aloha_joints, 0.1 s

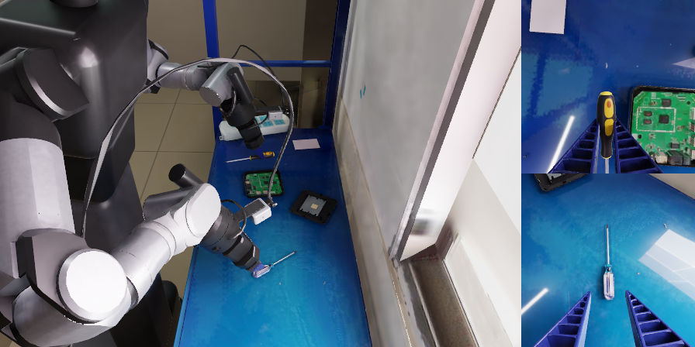R joints -35 -62 66 -128 -20 55 -40, 316 -124 62, 46 33 -82, 59 -81 1, 43. L joints 1 36 -15 -124 15 84 46, 322 281 46, 42 9 -90, 23 -97 1, 17. Camera 337 -682 786, -2 76 -65, 100 2 0
[0.009, 0.633, -0.262, -2.171, 0.268, 1.469, 0.798, 0.17, -0.610, -1.081, 1.159, -2.235, -0.343, 0.951, -0.704, 0.41]

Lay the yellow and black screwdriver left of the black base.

[0.000, 0.595, -0.250, -2.079, 0.226, 1.432, 0.756, 0.02, -0.610, -1.081, 1.159, -2.235, -0.343, 0.951, -0.704, 0.42]
